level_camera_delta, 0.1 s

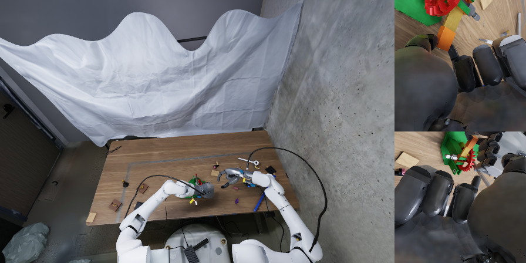R 118 1078 517, -52 77 -38, 28 -27 -92, 43, tips -73 -139 221, -72 -192 222, -31 -144 124, -10 -148 121, 4 -150 111. L 25 1217 520, -6 87 49, 98 -4 19, 18, tips -48 147 223, -47 175 224, -23 143 133, -4 147 129, 11 154 117. Camera 1311, -2 75 67, 100 3 0

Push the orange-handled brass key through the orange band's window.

R500500500500500500502i500500500m500500500r500500500l500500500 L497498502500499500482m500500500l500500500
